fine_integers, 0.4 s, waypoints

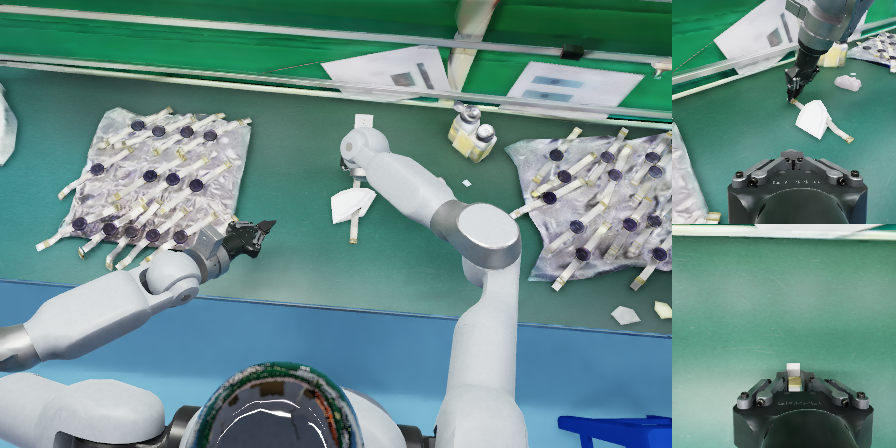R 680 -61 12, 35 1 -94, 1 -100 0, 16. L 469 124 119, 65 -51 -56, -61 -79 0, 0. Camera 35 -37 1246, 36 2 -93, 8 -100 1
68039,-6077,1154,-30876,-190,-5511,1649,46865,12404,11863,23971,-8227,12743,0

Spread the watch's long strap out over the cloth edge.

68381,-5867,1258,-30884,-177,-5451,0,46858,12384,11849,23981,-8206,12740,0
